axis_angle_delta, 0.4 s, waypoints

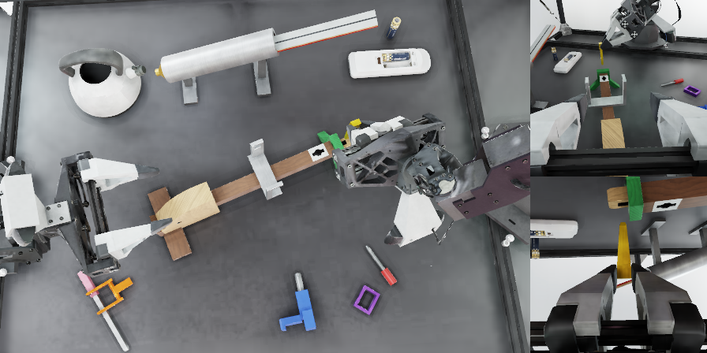R 76 -160 125, 67 30 -68, -33 94 9, 14. L -22 126 189, 22 -97 -13, -97 -23 1, 62. Camera -164 -5 782, 26 -2 -97, -7 -100 0

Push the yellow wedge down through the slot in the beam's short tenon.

right position: 0.0 0.0 -1.5; rotation: -0.73 0.01 0.69 0.8; gripper: 0.0
left position: 0.0 0.0 0.0; rotation: -0.21 0.93 -0.31 0.1; gripper: 6.3
